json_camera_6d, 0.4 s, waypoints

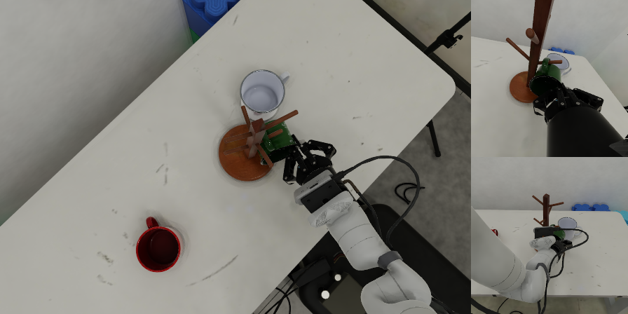R 135 -35 819, -33 -70 63, 78 -58 -24, 8. Camera 914, 0 -15 -99
{"arm": {"position": [0.135, -0.035, 0.819], "rotation": [-0.536, -0.410, -0.738, 0.776, -0.584, -0.239], "gripper": 0.008}}

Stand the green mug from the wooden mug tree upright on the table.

{"arm": {"position": [0.194, -0.066, 0.781], "rotation": [-0.535, -0.407, -0.741, 0.777, -0.581, -0.241], "gripper": 0.000}}
